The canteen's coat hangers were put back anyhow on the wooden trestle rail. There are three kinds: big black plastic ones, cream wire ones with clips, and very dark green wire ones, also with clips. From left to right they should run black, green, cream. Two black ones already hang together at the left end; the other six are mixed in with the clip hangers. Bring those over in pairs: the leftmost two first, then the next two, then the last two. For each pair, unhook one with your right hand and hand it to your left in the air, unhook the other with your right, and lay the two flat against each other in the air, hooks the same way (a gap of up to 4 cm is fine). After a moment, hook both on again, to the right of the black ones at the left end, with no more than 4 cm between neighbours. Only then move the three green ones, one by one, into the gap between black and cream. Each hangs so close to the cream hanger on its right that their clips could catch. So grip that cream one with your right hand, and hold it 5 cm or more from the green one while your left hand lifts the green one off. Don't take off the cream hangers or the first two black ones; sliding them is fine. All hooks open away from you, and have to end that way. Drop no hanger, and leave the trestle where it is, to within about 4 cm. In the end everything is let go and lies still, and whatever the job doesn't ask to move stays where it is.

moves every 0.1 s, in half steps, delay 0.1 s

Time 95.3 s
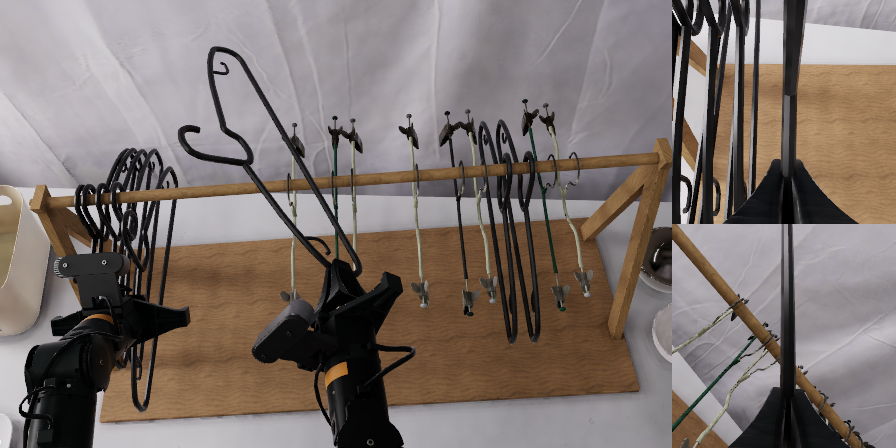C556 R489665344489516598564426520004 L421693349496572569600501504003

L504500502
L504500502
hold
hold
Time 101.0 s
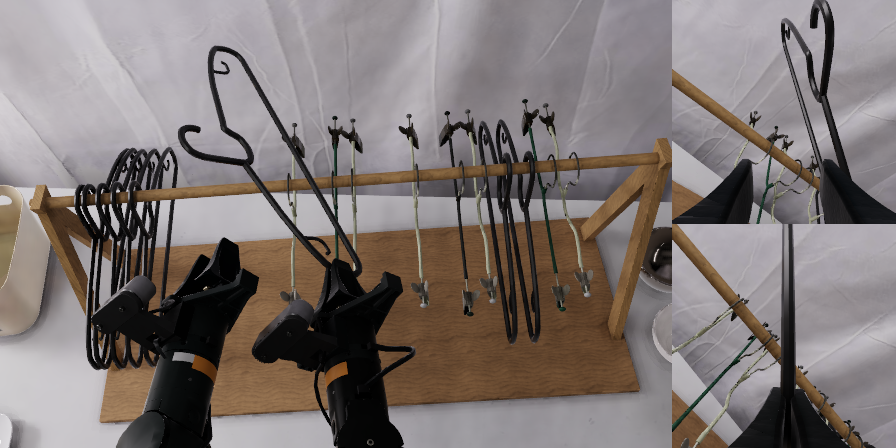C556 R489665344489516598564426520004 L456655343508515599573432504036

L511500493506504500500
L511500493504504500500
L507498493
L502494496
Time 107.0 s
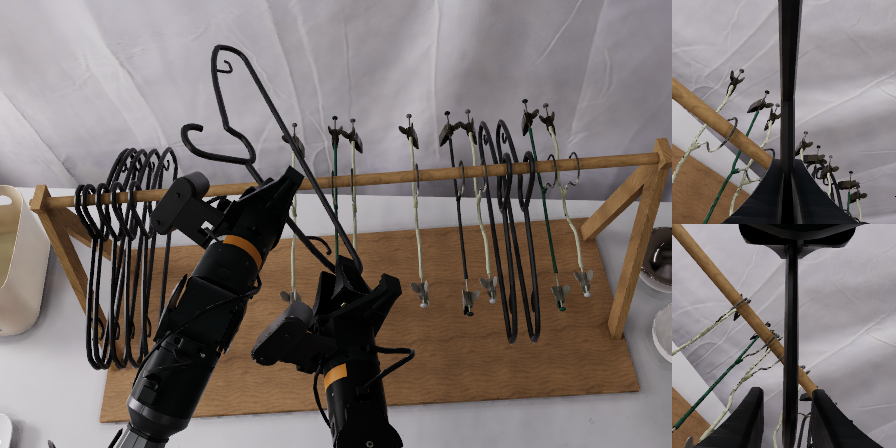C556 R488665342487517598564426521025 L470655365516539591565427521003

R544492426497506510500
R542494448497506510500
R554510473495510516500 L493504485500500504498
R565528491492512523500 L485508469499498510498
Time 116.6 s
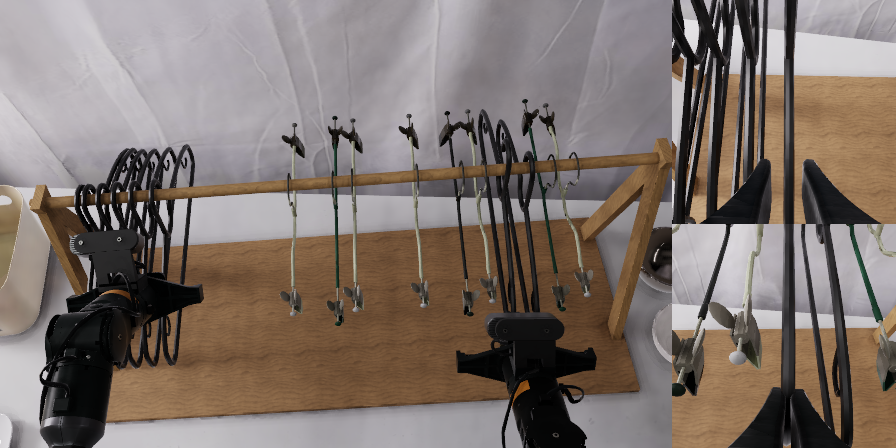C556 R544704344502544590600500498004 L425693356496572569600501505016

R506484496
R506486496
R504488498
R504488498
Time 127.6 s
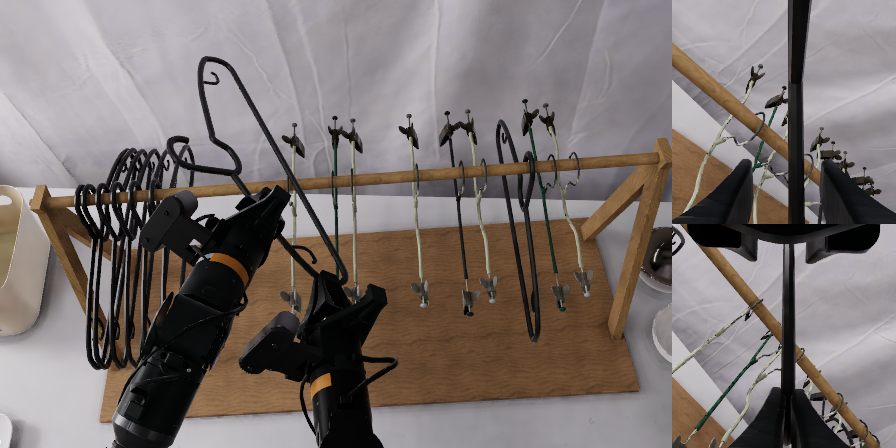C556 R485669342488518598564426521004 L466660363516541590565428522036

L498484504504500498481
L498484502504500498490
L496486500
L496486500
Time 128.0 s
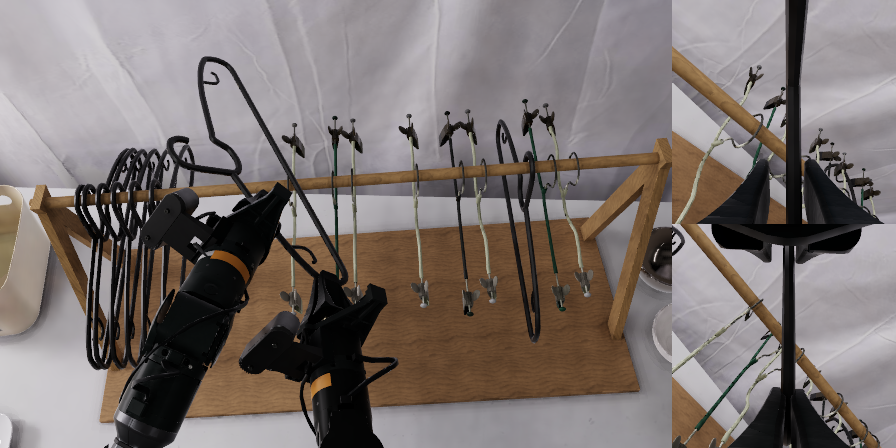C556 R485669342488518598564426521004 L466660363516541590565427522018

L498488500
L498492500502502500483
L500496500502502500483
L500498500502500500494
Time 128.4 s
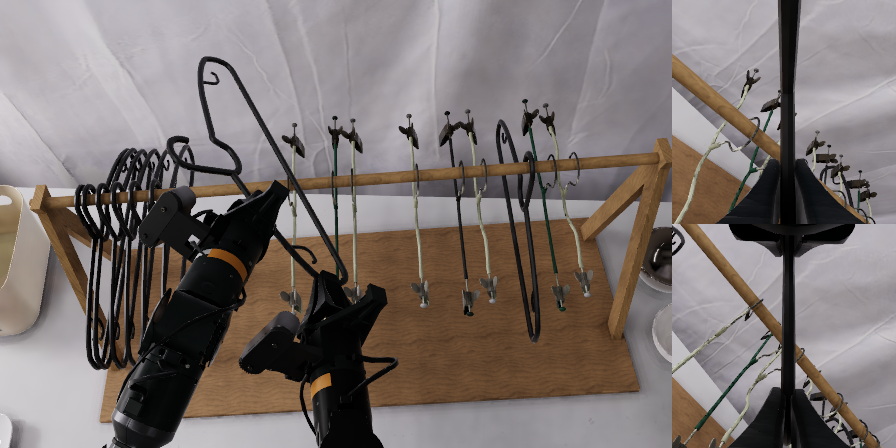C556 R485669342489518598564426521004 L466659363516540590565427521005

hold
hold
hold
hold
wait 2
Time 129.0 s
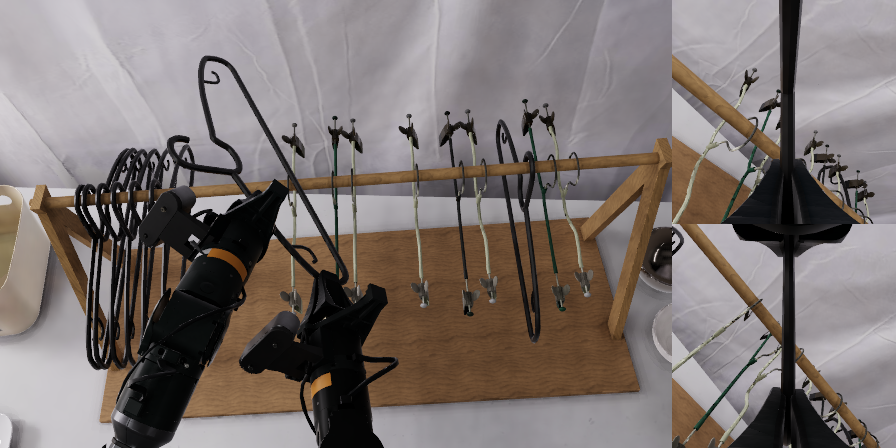C556 R485668342489517598564426521004 L466659364516540590564426521004

hold
R500500500500500500523
R500500498500500500523
R500500498500500500516
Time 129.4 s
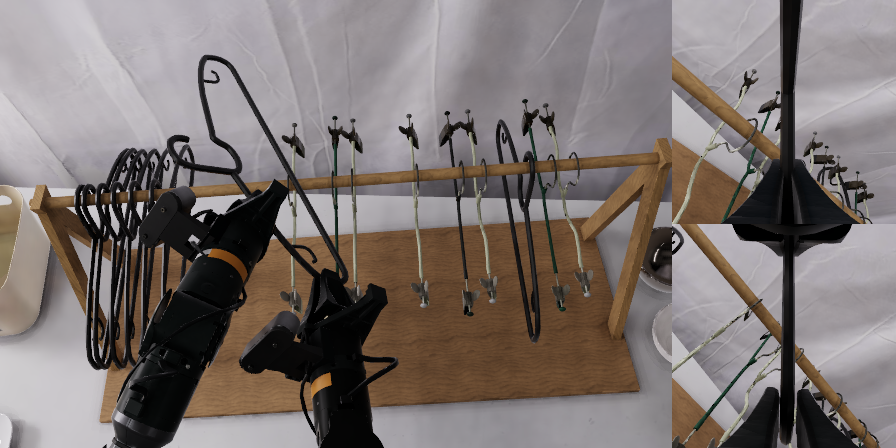C556 R485668342489517598564426521024 L466659364516539591565426520004

hold
hold
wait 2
R500496478
R504492457
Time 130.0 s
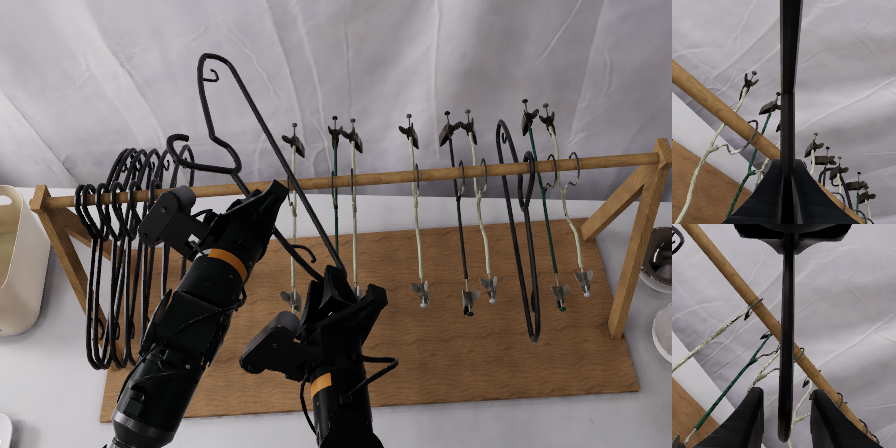C556 R486669342489518598564426521025 L466659364516539591565427520003

R515490441
R526486432500500504500
R549500462497502512500
R566514495493502517500
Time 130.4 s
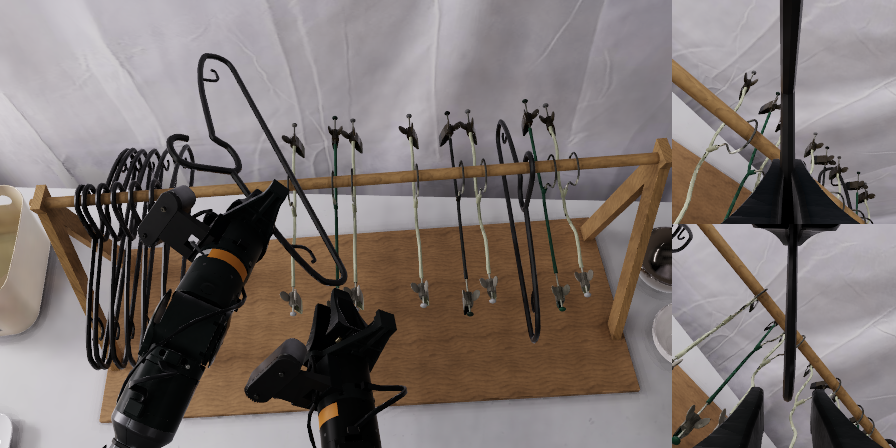C556 R488669334488519598564426522025 L466658364516539591565427520003

R572524516494504519500
R574530520492504523500
R571534514490506527500
R571534508490506527500
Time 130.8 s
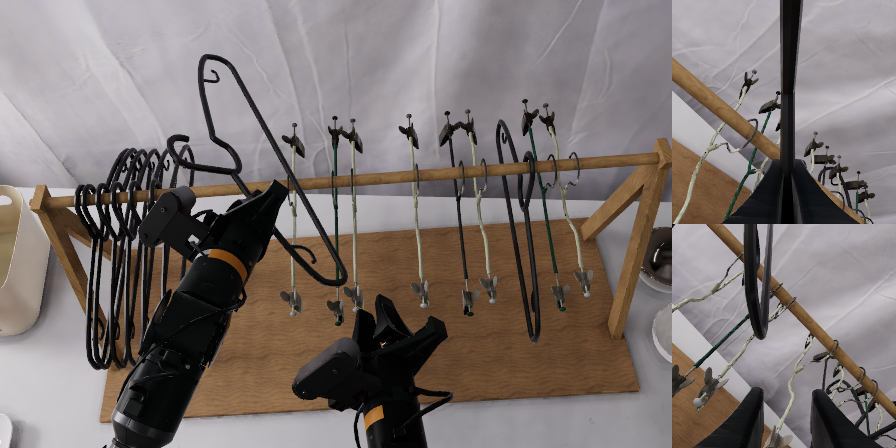C556 R501674335490523597572434522025 L466659364516539591565427520003

R573534504490508529500
R572536502490510529500
R564534503490510529500
R564536501490512529500
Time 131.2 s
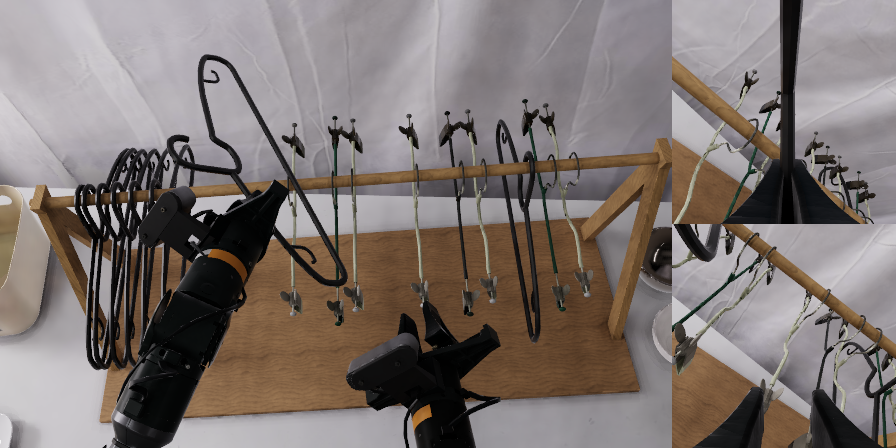C556 R513681335493527596582447521025 L466659364516539591565427520003

R568538498490512529500
R562536497492512527500
R564536495492514527500
R564540495492514529500
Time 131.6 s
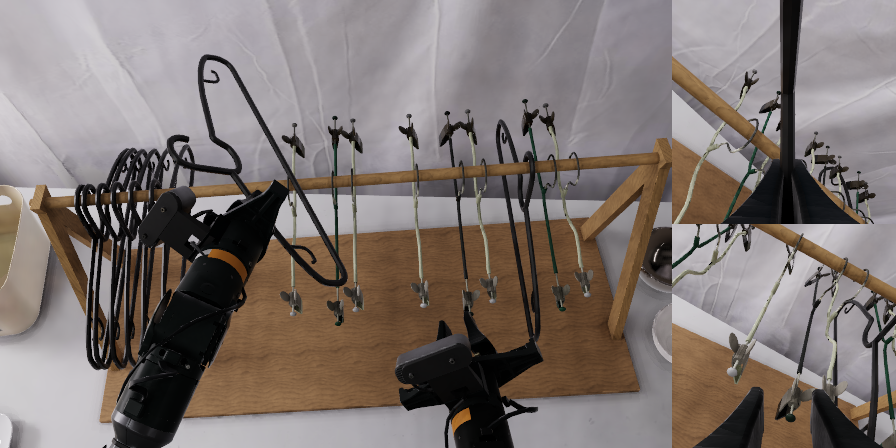C556 R526688335497533594592463515025 L466659364516539591565427520003

R558534495492514525500
R560536495492514527500
R562538493492516527500
R557538491492514527500
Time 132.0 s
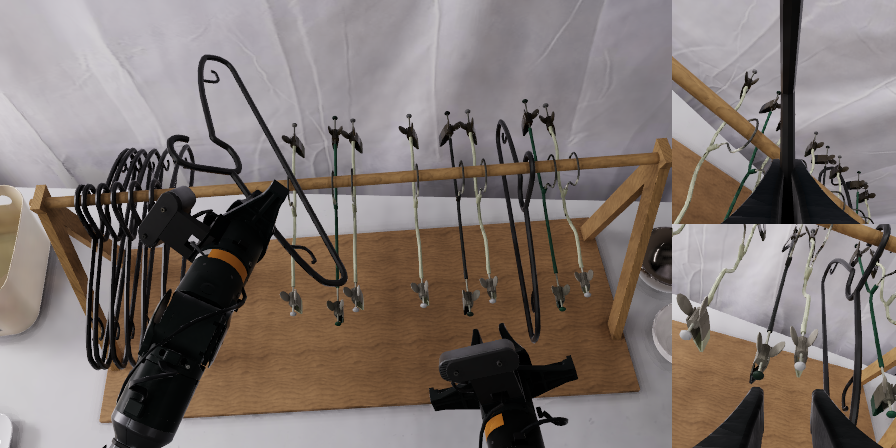C556 R537695334502537593597477508025 L466659364516539591565427520003

R551534492494514523500
R542528493496512518500
R536524493497510516500
R530518496497508514500
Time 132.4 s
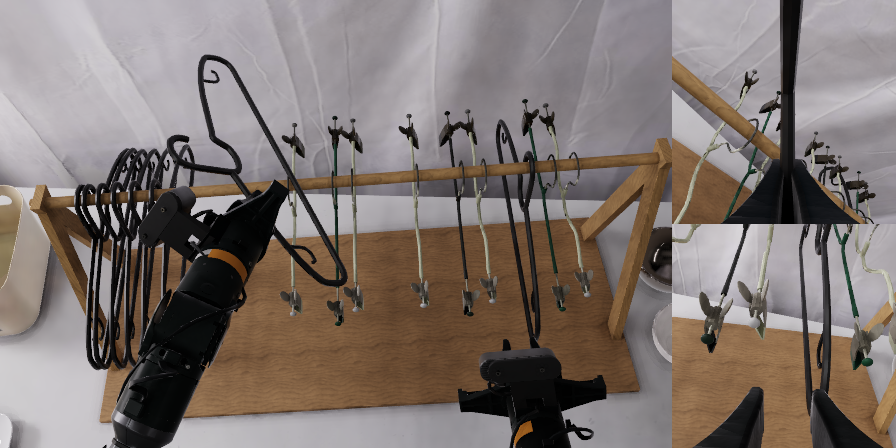C556 R545701332505541591599487500025 L466659364516539591565427520003

R522512496499504510500
R516508497499504508500
R514508497499504506500
R514506499499504506500
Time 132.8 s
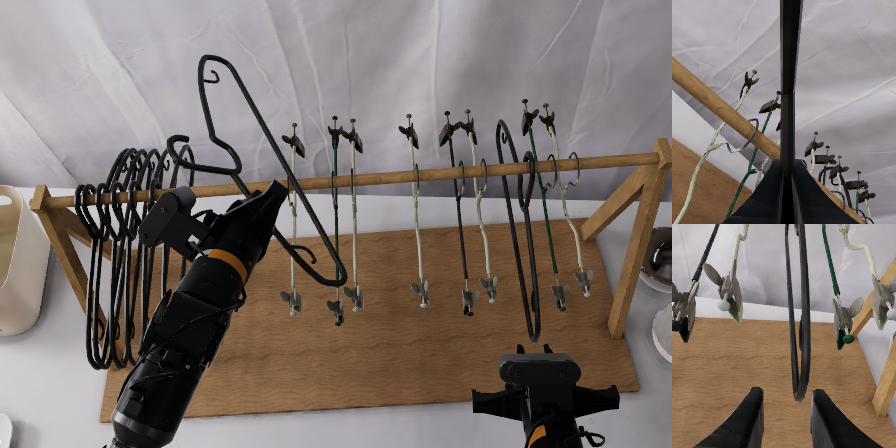C556 R549703331507542590600492496025 L466659364516539591565427520003

R514508497499502506500
R514508497499502506500
R512508497499502506500
R506504500
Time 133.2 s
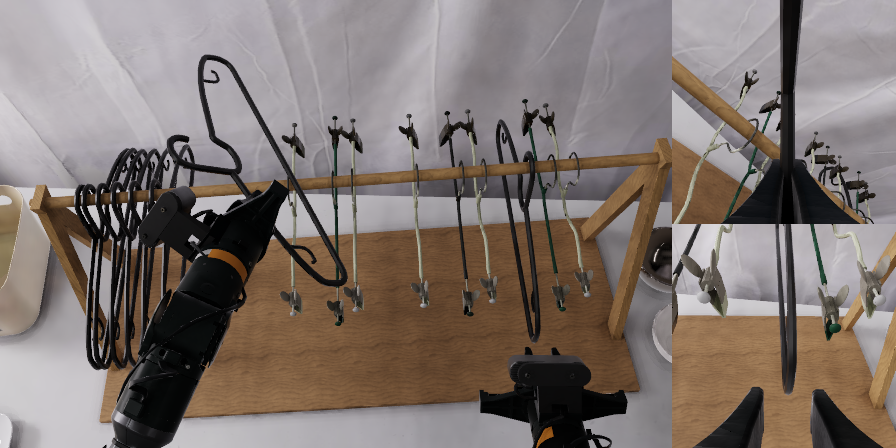C556 R551705331508543590600495494025 L466659364516539591565427520003

hold
hold
hold
R500506518500502500500
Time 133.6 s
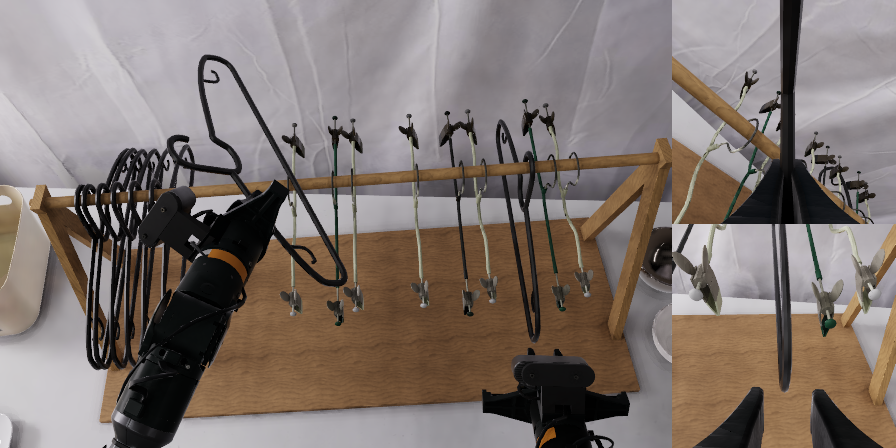C556 R552705331508544590600496493025 L466659364516539591565427520003

R501514536500504496500
R503524558500504496500
R504530572
R500520554
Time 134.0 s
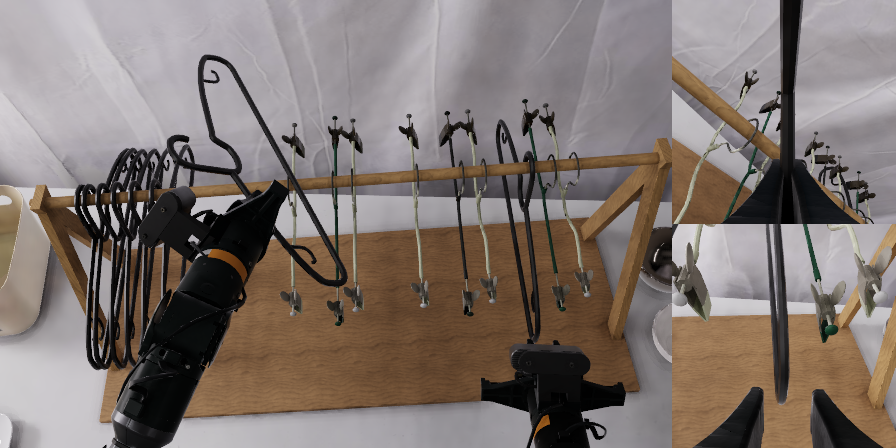C556 R553709338511544589599495491025 L466659364516539591565427520003

R499514542
R499512538
R499508530502500498492
R498506518502500498492
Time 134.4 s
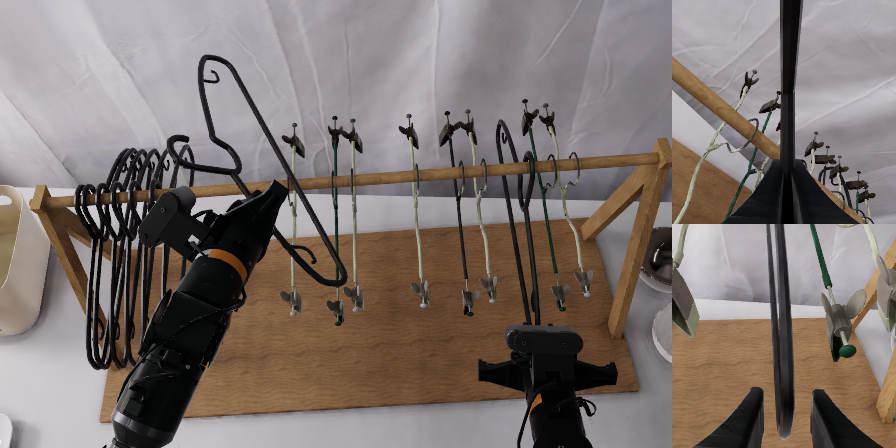C556 R553711343510544589599495491024 L466659364516539591565427520003

R497500510502500498495
R499500508
R499500506
R499500506
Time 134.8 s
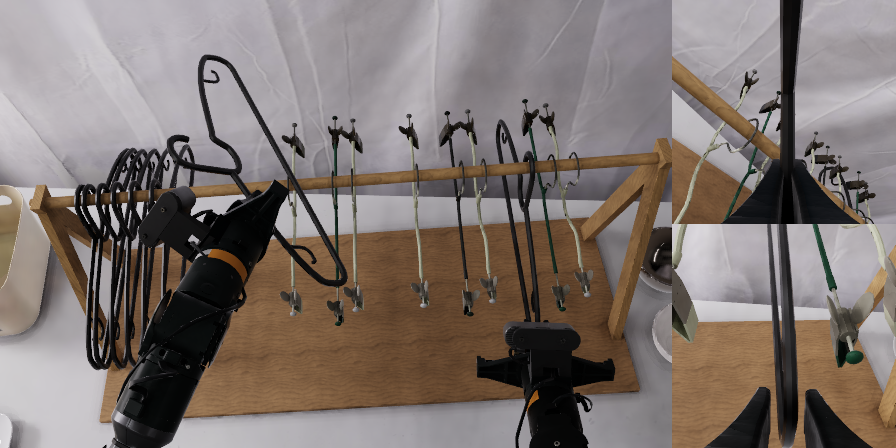C556 R553712344510543590599495491018 L466659364516539591565427520003

R500500504500500498482
R500500502500500498482
R500498502500500500494
hold
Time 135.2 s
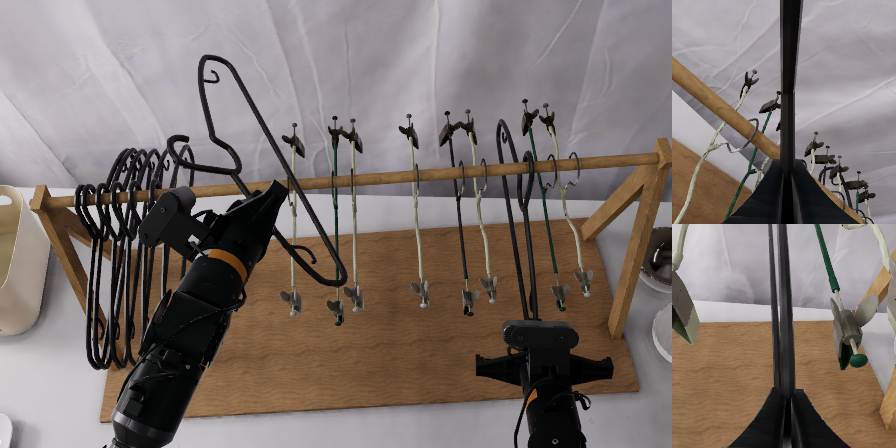C556 R553712345510543590599495491004 L466659364516539591565427520003

hold
hold
R502488500
R502478498
R502466498
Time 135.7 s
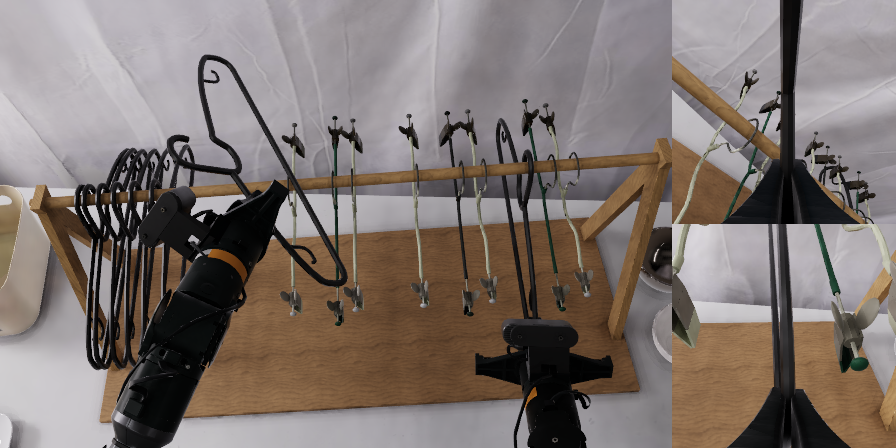C556 R553711345510544589599494492004 L466659364516539591565427520003

R502456496
R503448492
R503448490
R505462492
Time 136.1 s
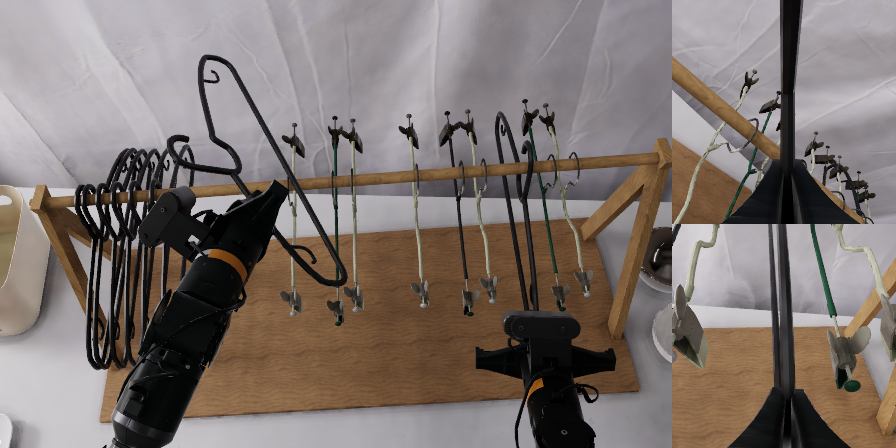C556 R552706345510544589600494492004 L466659364516539591565427520003

R503476494
R501486494
R501490494
R502488496
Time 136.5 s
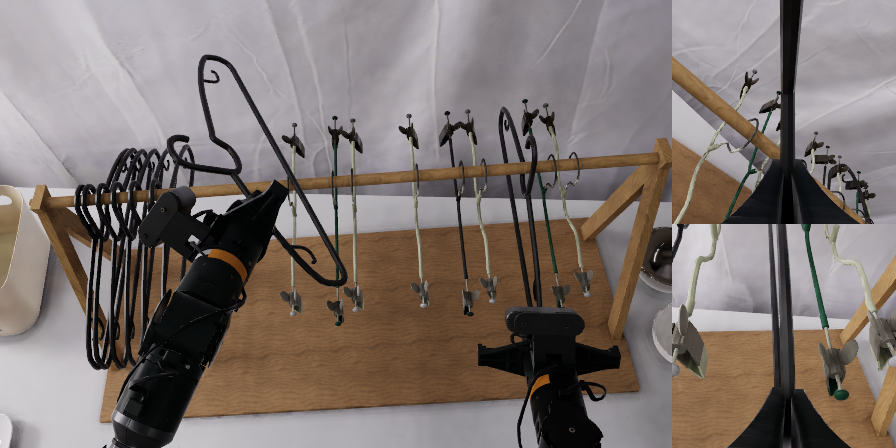C556 R553703344510544589599494491004 L466659364516539591565427520003

R502488496
R500492496
R500496498
hold
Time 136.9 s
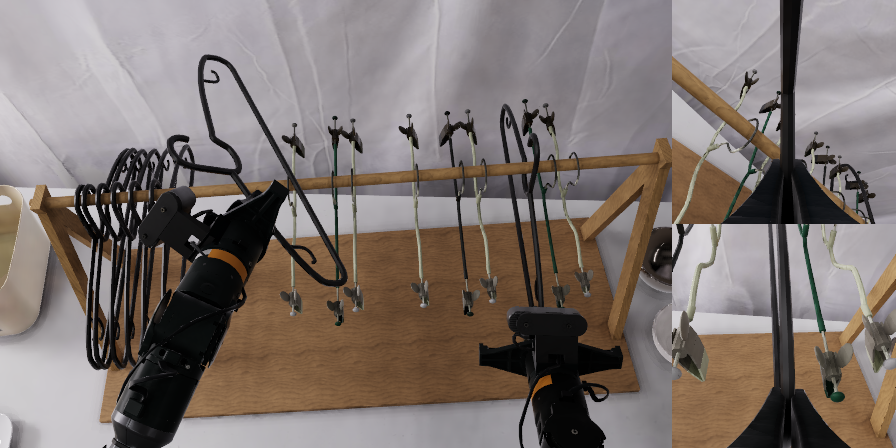C556 R553702344510543590599495491004 L466659364516539591565427520003

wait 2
R500502478
R498504456
R501506436
R500508426
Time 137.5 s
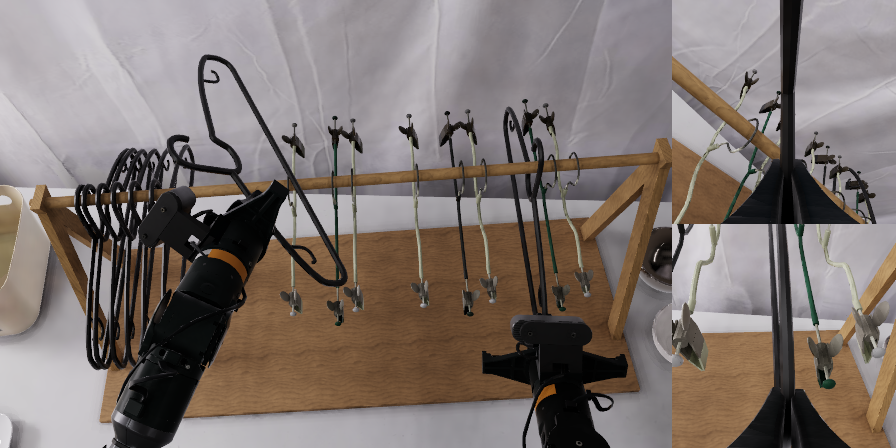C556 R553701340510543590599495491004 L466659364516539591565427521003

R495508420498498498496
R491508414496496498496
R493510438496498498496
R501504440494496497496
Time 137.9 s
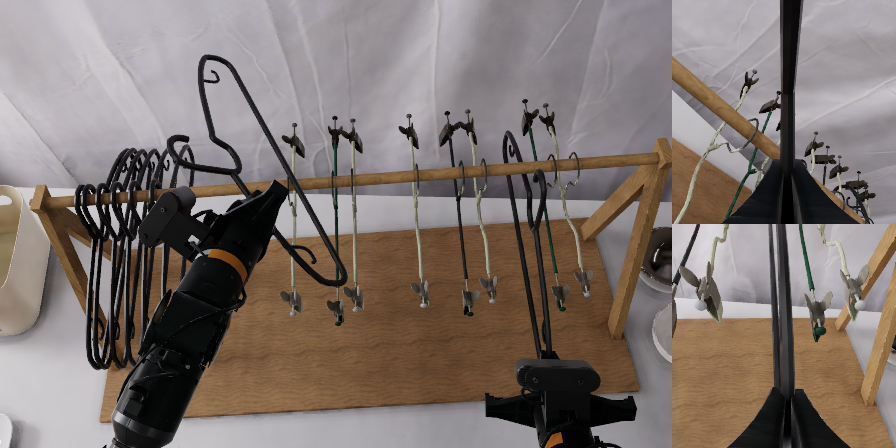C556 R552701327509543590600495492004 L466659364516539591565427521004

R508496431495494492496
R510494427495494492496
R514490425495492492496
R518486424495490492496
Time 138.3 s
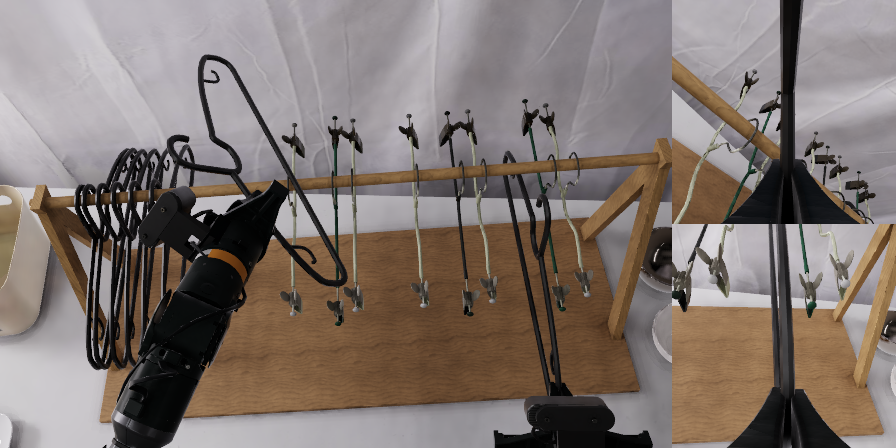C556 R553699316507543590600494495004 L466659364516539591565427521004

R520482424495488490496
R524476426495486490496
R528472427495484490496
R530470431497484492496
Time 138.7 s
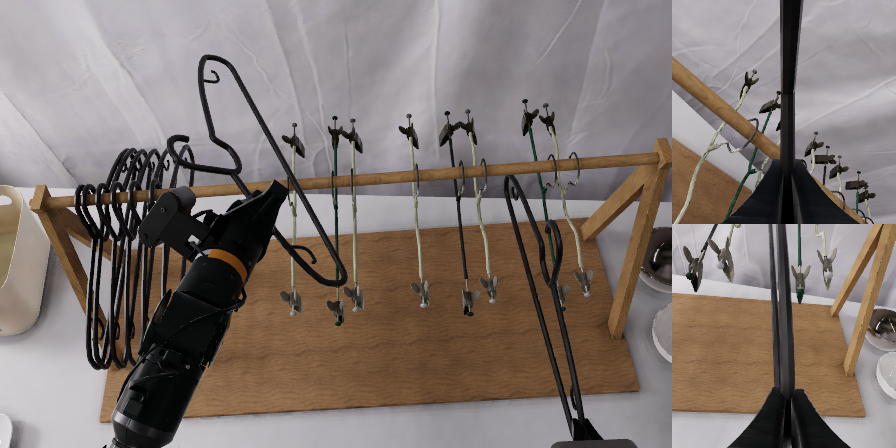C556 R557693302502544590599490503004 L466659364516539591565427521004

R529456435499478490496
R527444440503474490496
R513436459505472486496
R496434478509474483496
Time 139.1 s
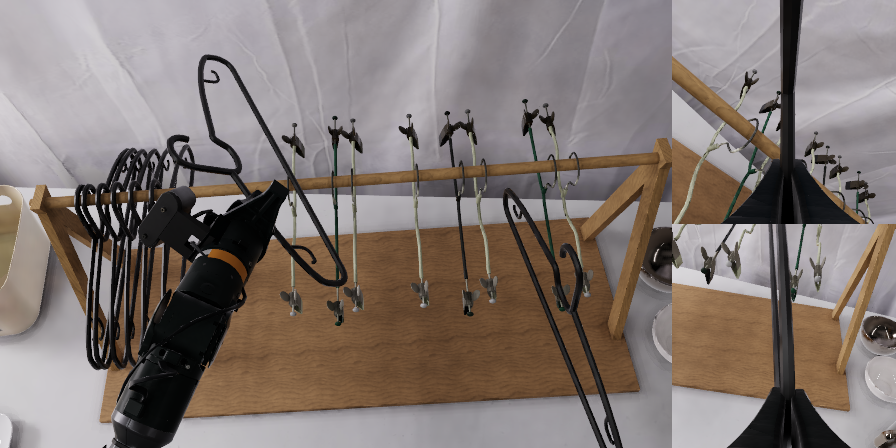C556 R562685292493543590598488513004 L466659364516539591565427521004

R467430509510476479496
R446426529514478475496
R426430546514482471496
R414436557514486471496
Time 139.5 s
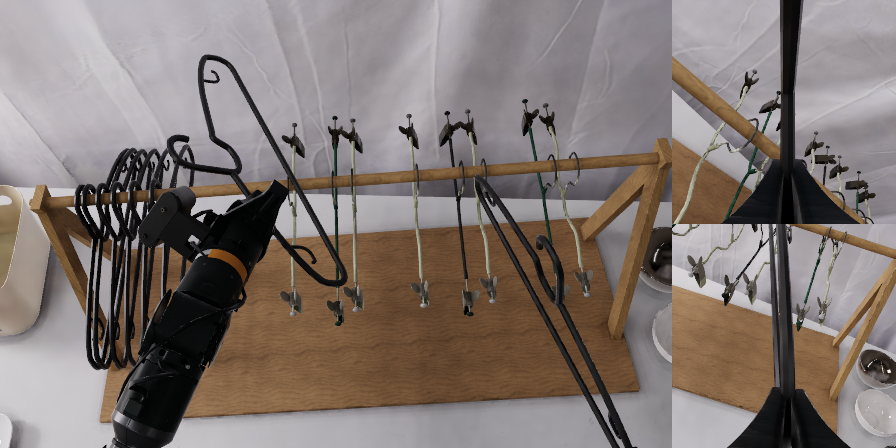C556 R559673292488540591595477523004 L466659364516539591565427521004

R417446563514490475496
R423450565516492477497
R427454562516492479497
R429458564514494479497
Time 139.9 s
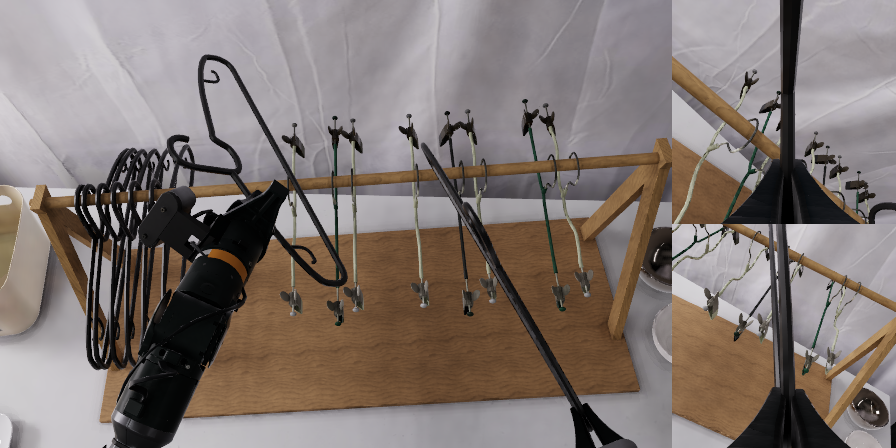C556 R548665301488536593590464525004 L466659364516539591565427521004

R429462566514494479497
R429464568514494479497
R446474551513496485497
R444476553513496485497
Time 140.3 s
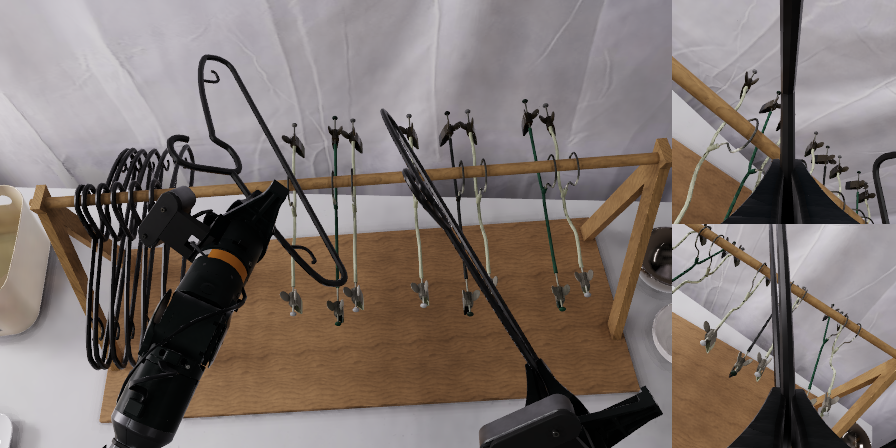C556 R536660312491532594584451525004 L466659364516539591565427521004

R441476557513496485497
R431472566515496483497
R444480553511496485497
R444484553513496485497
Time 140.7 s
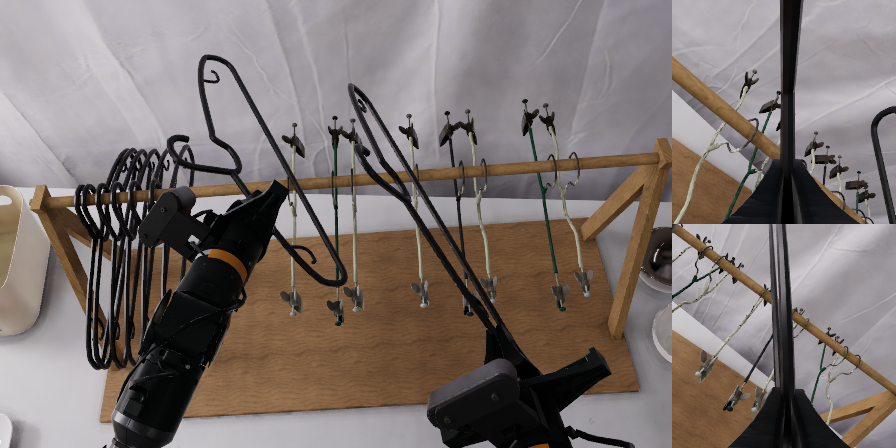C556 R529657319492528596580445523004 L466659364516539591565427521004

R441484557513496485497
R431480566515496483497
R444488553513496485496
R442492553513496485497
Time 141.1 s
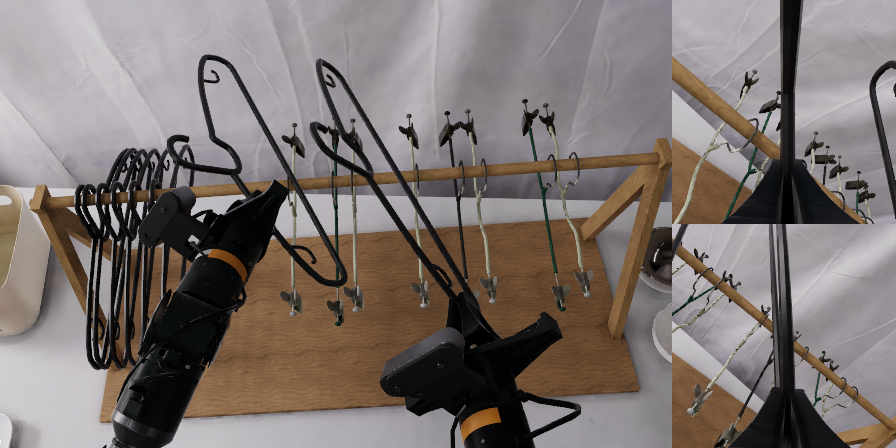C556 R519654328494524597575437520004 L466659364516539591565427521004

R437492557515498485497
R427492564517498485497
R444496549513496487497
R440504545513496487496
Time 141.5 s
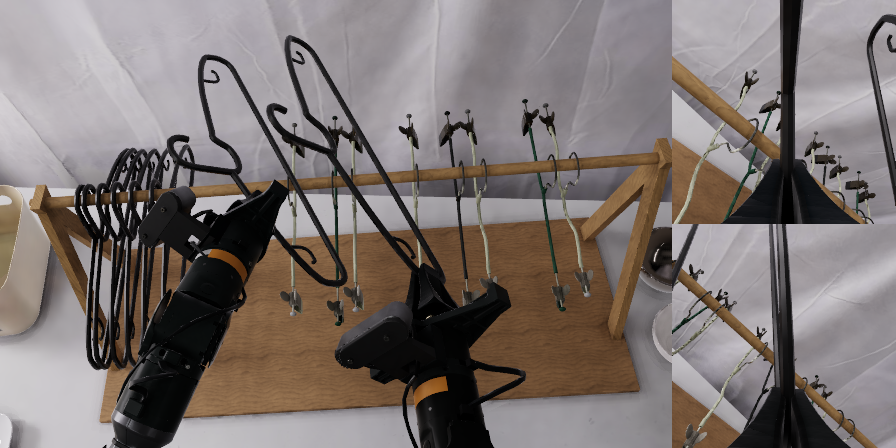C556 R512653335495519598571432516004 L466659364516539591565427521004

R434508548513496487497
R422512553515498487497
R437512537511496489497
R444520523507496493497
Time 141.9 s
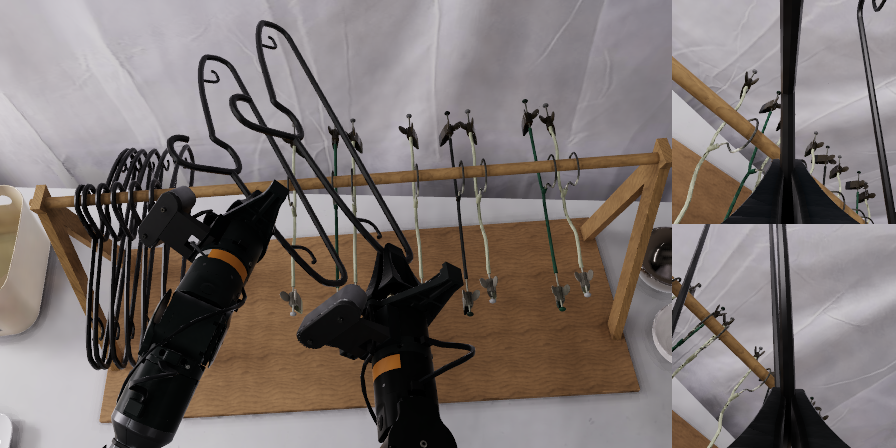C556 R503655342497513599566426512004 L466659364516539591565427521004

R447524512508496497497
R447524508506496498496
R452526508506496498497
R462524503
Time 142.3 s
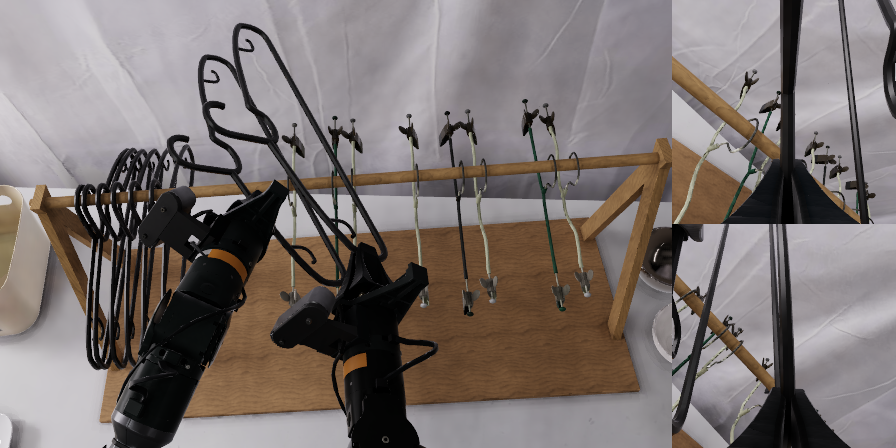C556 R496658344496511599564424511004 L466659364516539591565427521004

R472520500
R476520498
R478522498
R478526498
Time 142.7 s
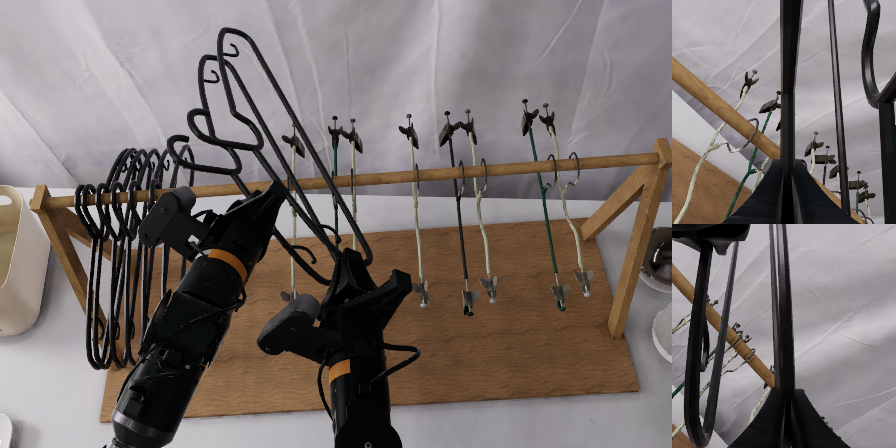C556 R492660344495509599564424510004 L466659364516539591565427521004

R480526498
R482526500
R484522501
R488518501
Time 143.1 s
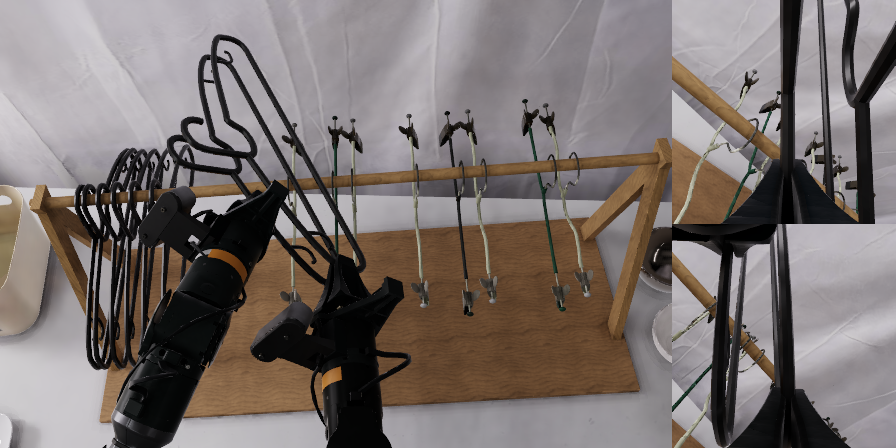C556 R490662343494509599564424511004 L466659364516539591565427521004

R490514503
R492512503
R492512503
R492512503
R492510503
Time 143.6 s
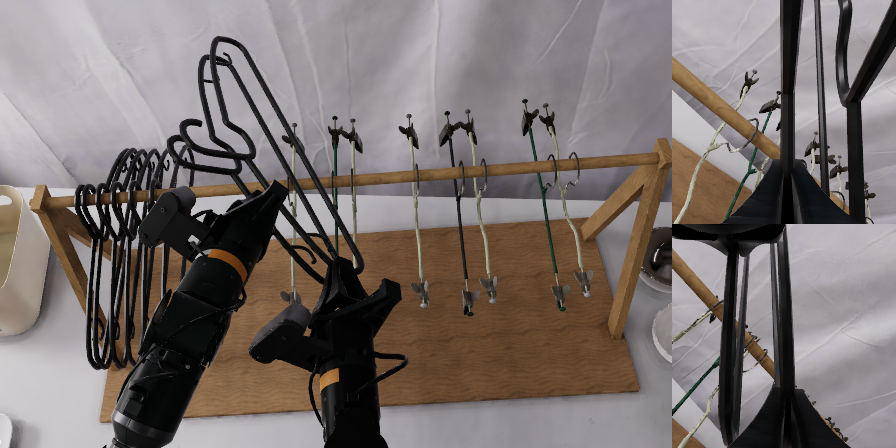C556 R490663343495509599564424510004 L466659364516539591565427521004

R494508500
R498504500
hold
hold
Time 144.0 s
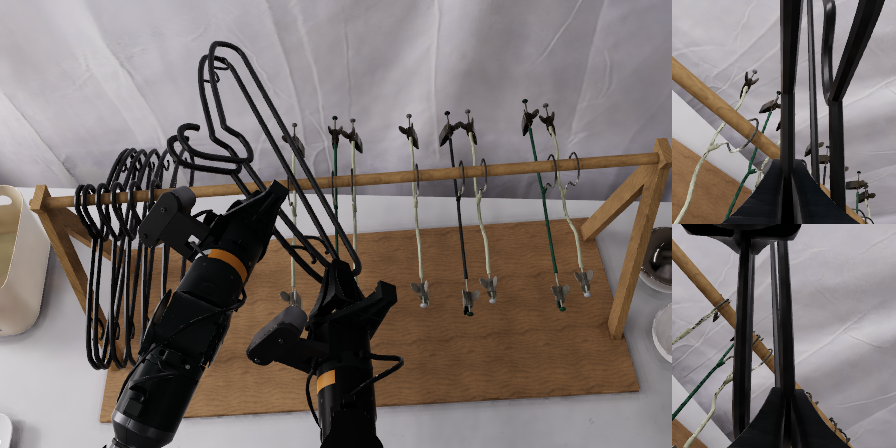C556 R489665344495509599563423511004 L466659364516539591565427521004

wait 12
L486514495
L471530490
L454536474501498510498
L444534458502494520498
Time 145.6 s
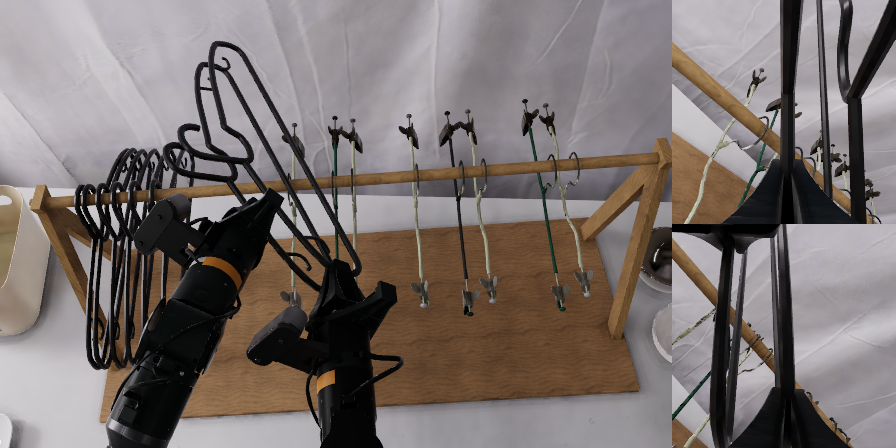C556 R489665344495509599563423511004 L462663361515540590565427521004

L453520464504494520498
L453514460506492522498
L452514454504490524498
L452518448504490526498
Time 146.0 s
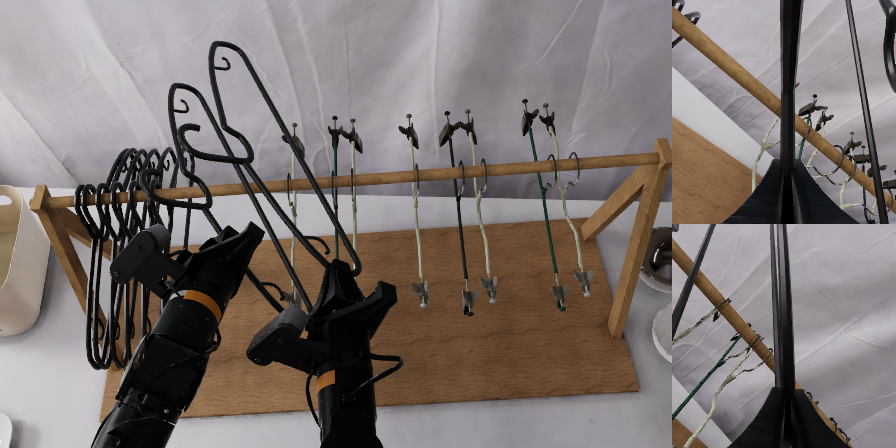C556 R489665344495509599563423511004 L455665355508540591572434523004

L453520446502490526498
L455524442500490528498
L455526440500492528498
L456528433500492530498
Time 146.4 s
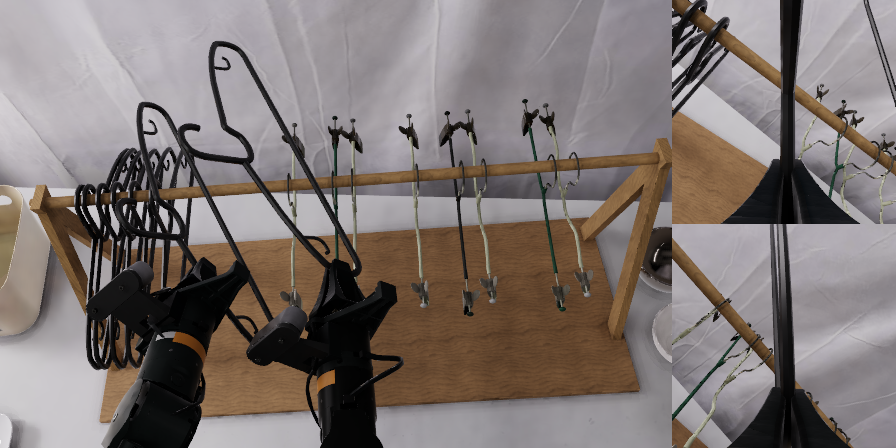C556 R489665344495509599563423511004 L448668345499539592580445525004

L458530429501494532498
L470522450500494524498
L476524448500498522498
L481528439498502524498
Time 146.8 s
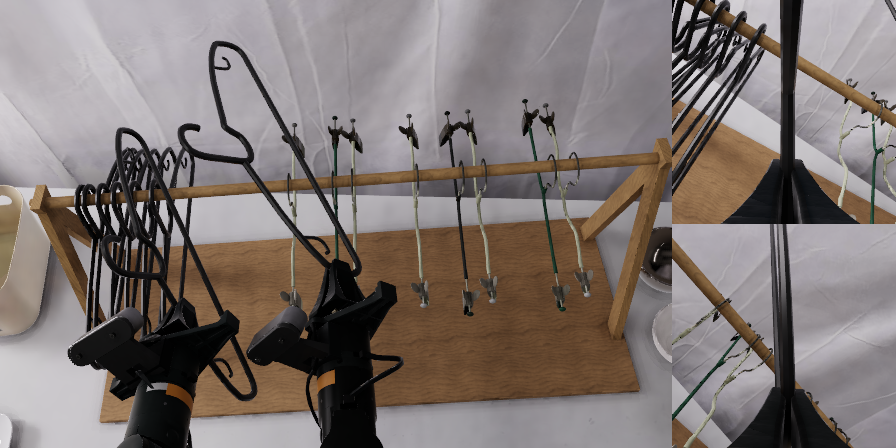C556 R489665344495509599563423511004 L442671334491537592587458525004

L481530437498502526498
L481536435498504528498
L480542433499508530498
L483540439498510526498
